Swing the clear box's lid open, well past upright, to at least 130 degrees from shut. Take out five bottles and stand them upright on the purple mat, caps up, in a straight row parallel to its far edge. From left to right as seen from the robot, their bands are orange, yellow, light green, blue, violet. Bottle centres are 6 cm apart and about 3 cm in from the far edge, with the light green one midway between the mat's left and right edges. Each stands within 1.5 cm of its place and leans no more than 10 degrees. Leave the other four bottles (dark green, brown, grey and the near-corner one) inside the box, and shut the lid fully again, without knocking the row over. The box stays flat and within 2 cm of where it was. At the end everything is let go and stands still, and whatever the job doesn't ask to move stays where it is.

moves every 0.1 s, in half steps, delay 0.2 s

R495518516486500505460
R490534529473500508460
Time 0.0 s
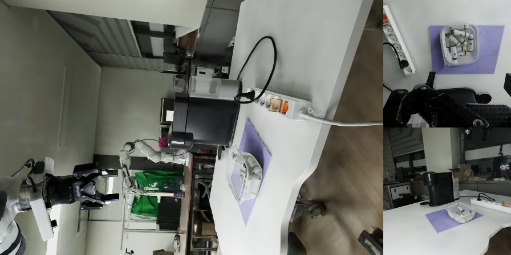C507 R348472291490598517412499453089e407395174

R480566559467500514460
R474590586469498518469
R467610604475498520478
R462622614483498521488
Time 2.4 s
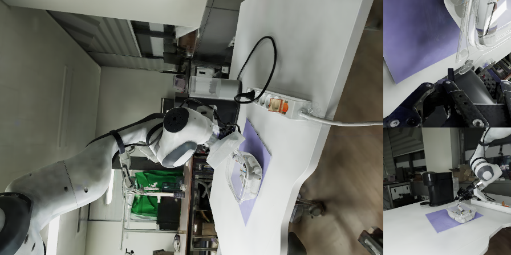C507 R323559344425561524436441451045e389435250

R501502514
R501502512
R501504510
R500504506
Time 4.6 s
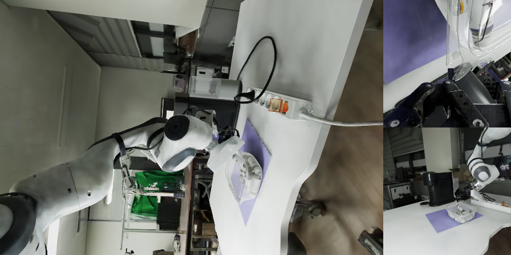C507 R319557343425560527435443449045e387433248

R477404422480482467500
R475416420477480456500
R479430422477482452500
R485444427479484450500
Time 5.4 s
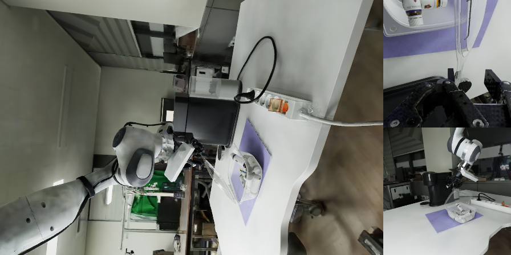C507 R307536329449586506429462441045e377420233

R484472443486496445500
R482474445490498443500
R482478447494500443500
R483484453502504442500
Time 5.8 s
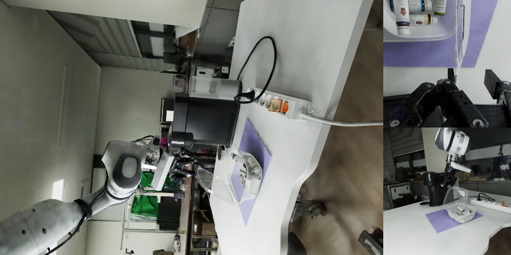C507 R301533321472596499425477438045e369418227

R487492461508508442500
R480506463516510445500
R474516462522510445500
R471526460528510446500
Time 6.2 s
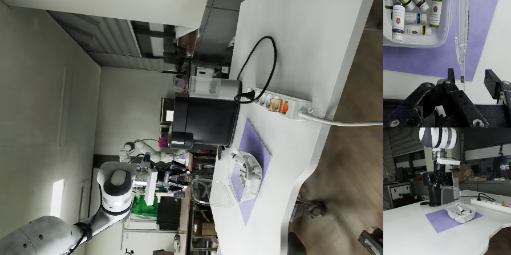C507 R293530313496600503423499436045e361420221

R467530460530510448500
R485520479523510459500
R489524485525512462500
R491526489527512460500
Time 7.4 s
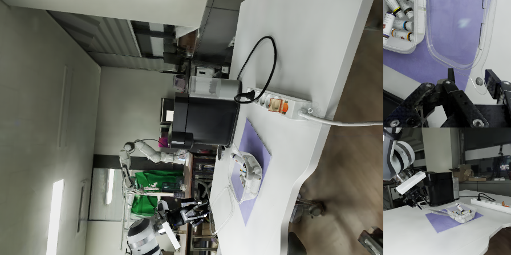C507 R273552294539587531434550443045e335442209

R503556516519510481500
R509556521517510485500
R511554521515508487500
R515532521513508489500
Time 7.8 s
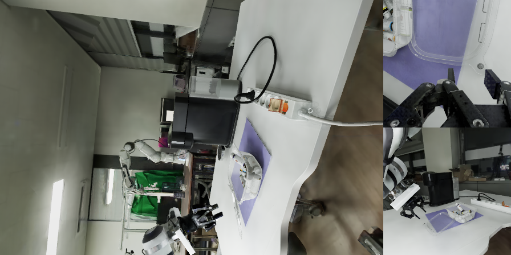C507 R270564292544583535437556446045e330454208

R515524521513508491500
R515518521511508493500
R515512521511510493500
R509504515510510495500
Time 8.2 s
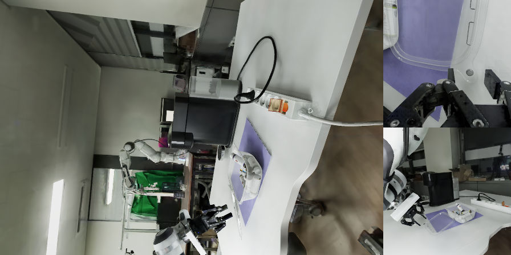C507 R269573292545581536438558447045e328462209

R505494510508510495500
R502490506508510495500
R508490505506510494500
R508488501506510494500
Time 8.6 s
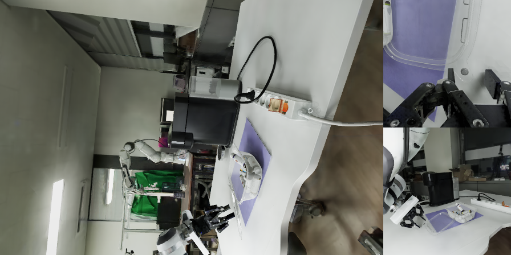C507 R268574292545581537438559447045e328465209

R506486498506510494500
R504484494506510494500
R504482494507510492500
R510482497507510492500
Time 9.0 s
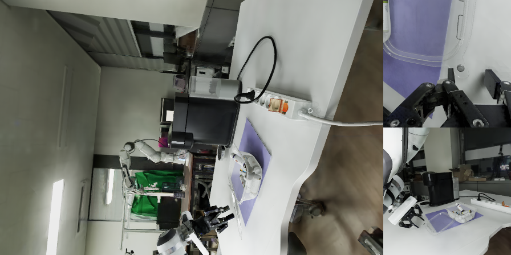C507 R266574291545581538438558447045e327466209

R514484501507510492500
R518486505506510494500
R520486505506512494500
R520486505506512494500
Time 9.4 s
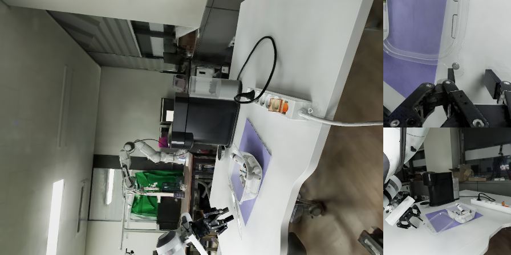C507 R264574290545581538439559447045e327467209

R520484505506512494500
R518486507504508494500
R511490509504504496500
R507494511
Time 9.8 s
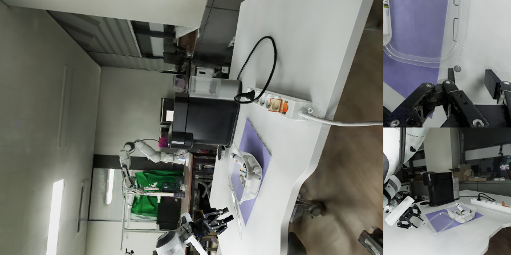C507 R266573290548580537438560450045e327468209

R505498508
R504498506
hold
hold
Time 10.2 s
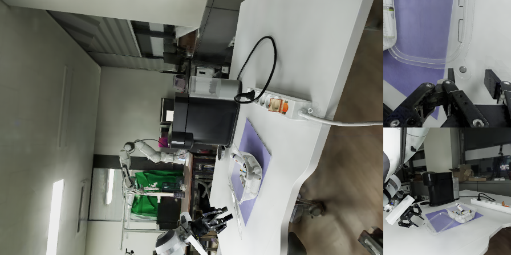C507 R267572291549579537438561452045e327468209

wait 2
R500478498
R498454498
R506426500494502504500
R516402501485502507500
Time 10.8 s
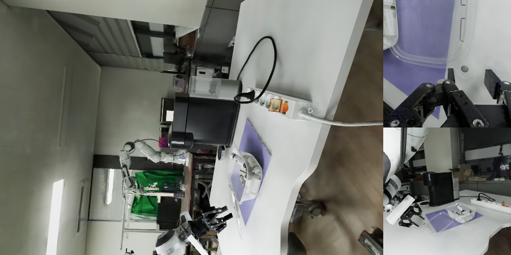C507 R267571292549579538438562452045e328466210

R557400522473504512500
R600408539461506517500
R631428551455506519500
R643446554454506523500
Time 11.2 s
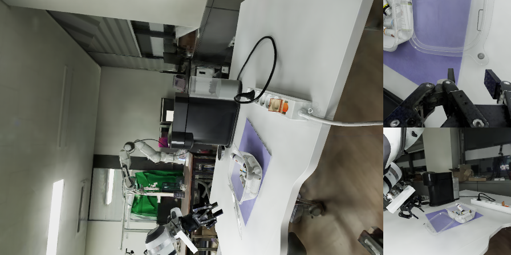C507 R271558298547581534435558451045e331457213

R641462548458504525500
R634472539462502526500
R628480537464500526500
R624484536464500526500
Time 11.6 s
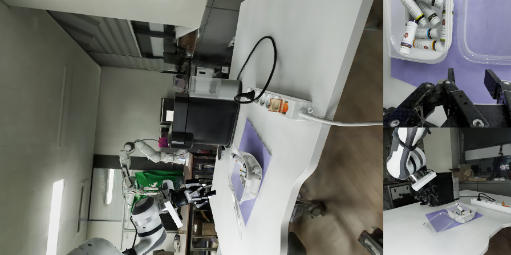C507 R293550313543589516428544447045e341444222

R621492542464502526500
R619498548464504528500
R596522537462506529500
R572540525460508527500
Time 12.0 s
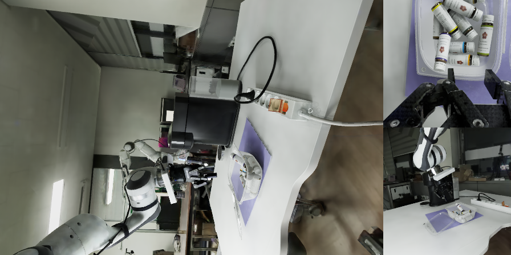C507 R315549324535594500423529444045e352439232

R532556508468504522500
R498572500481500515500
R476558492489496509500
R469538488493496508500
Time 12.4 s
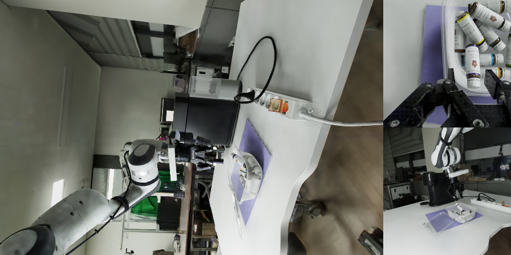C507 R328555328526595484417513445045e359441240

R470516492497496508500
R478500497497498508500
R482496499497498508500
R484498497497498508500
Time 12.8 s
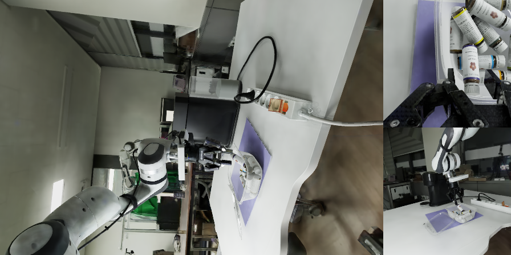C507 R326560327526595483418512444045e359446242

R490500495498498506500
R494502496
R498500496
hold
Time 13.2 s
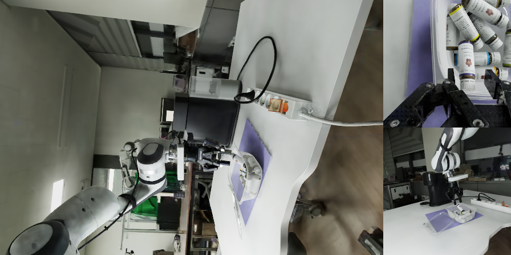C507 R324560327524595482418510444045e359446242

hold
hold
hold
R502510500
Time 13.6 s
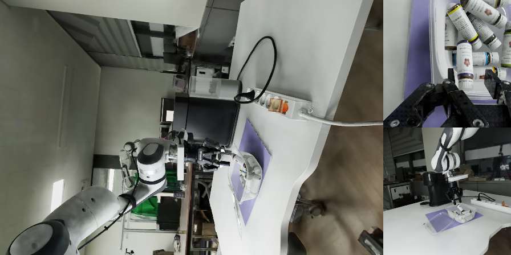C507 R324560327523596482418509443045e359446242

R504518500
R504526502
R504534504
R502538506
R499540508
R500530506
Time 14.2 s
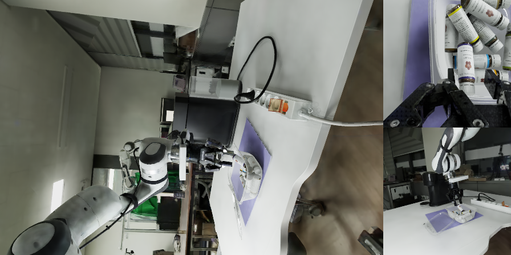C507 R325563326524595481418509443045e359447243

R498520506
R498510506
R498506506
R498504506
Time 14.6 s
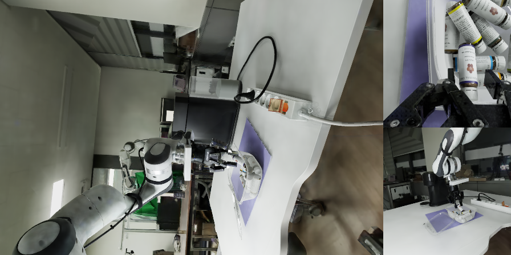C507 R325566326524595481418509443045e359448243

R498504506
R498504506502500502460
R498504506502500500460
R500504504502500500460
R500504502502500500468
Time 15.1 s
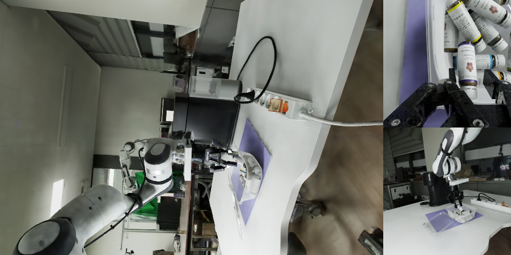C507 R325566327523596481418509443032e359448243

R502504500500500500478
R502504500500500500478
R502504500500500500478
hold
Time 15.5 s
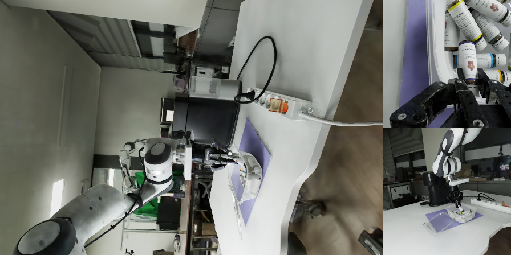C507 R325566327523596482418509443022e359447243

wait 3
R502490498
R504476494
R507454490
R509432487
R509400489510500503490
R509376491522500505490
R509372515539502513490
R512378529555506516490
R512404561569514521490
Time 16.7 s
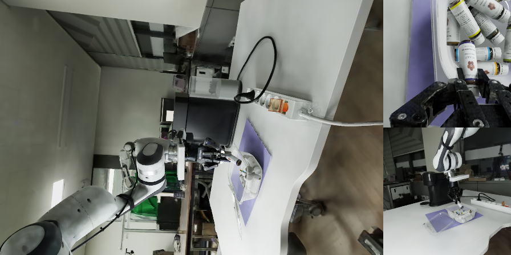C507 R323555331517598492418510444022e361439239

R512430585574522525490
R511462599576528531490
R507484609576532537490
R504512592571534541490
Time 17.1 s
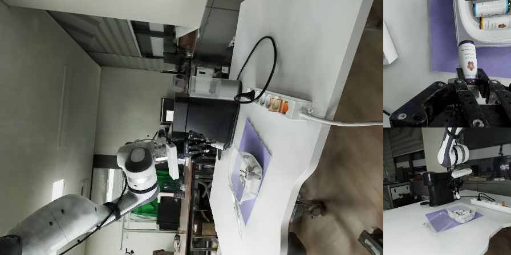C507 R323545347503596529412516456022e362429234

R499534578565532543490
R493556550553528540490
R490568529544524535490
R489562511526516524490
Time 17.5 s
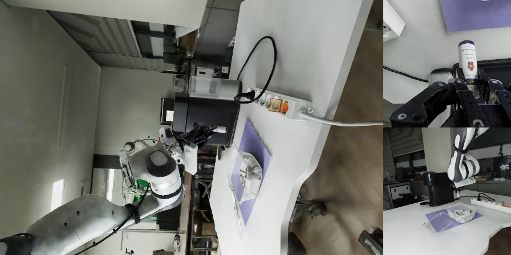C507 R325549360491578561403508475022e359436235

R488550501515510513490
R488528501508506507490
R486512505504504504490
R483498509
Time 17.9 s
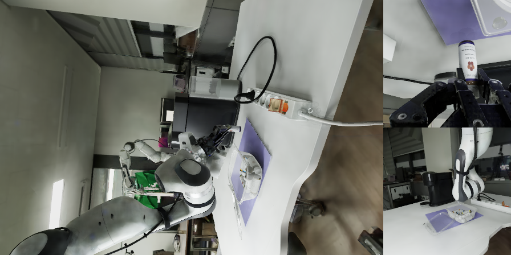C507 R327561358488571570402501482022e353447238

R483490513
R483486513
R483486513
R483486513
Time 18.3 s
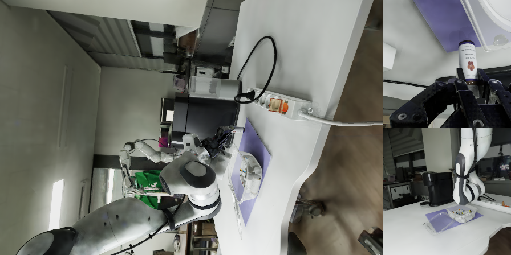C507 R327562358488570570402501482022e352449238

R483488513
R485490509
R492496505
R496502502
R500506500
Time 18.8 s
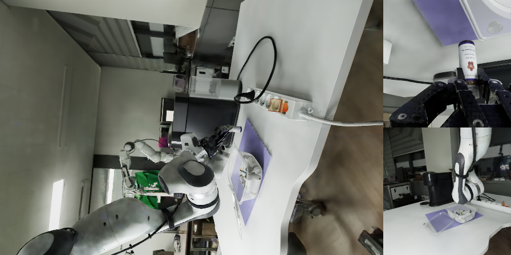C507 R325560359487569571402500482022e352449238

R502506500
R502502500
R502500500
hold
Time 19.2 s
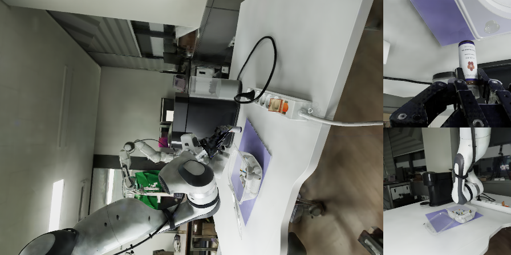C507 R324561360488569571402500483022e352449238

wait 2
R500504498
R500508498
R500512498
R500516498
R500520498
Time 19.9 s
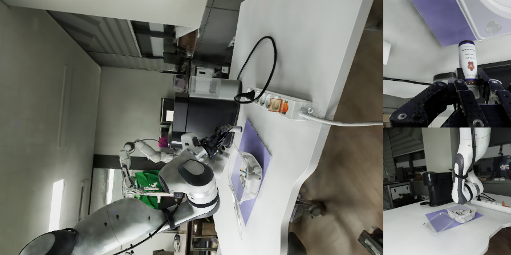C507 R325561360488570571401500483022e352450238

R498520498
R496520500
R496518500
R494516500
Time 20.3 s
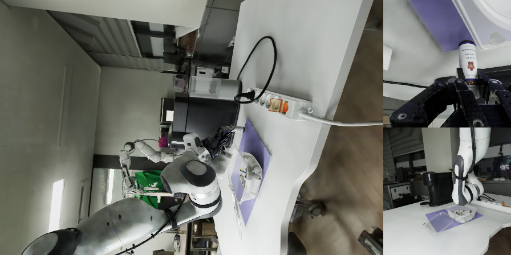C507 R325564359489570570401501483022e351451238

R494516502
R494514502
R500500500500500500490
hold
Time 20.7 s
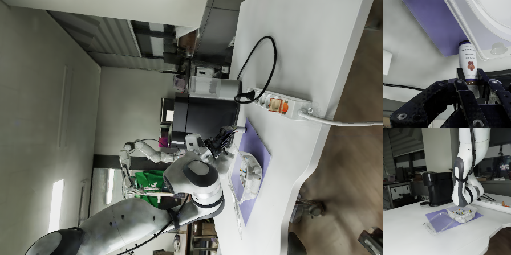C507 R325565359489570570401501483022e351452239

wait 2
R500500500500500500530
R500500500500500500530
R500500500500500500530
R500500500500500500521
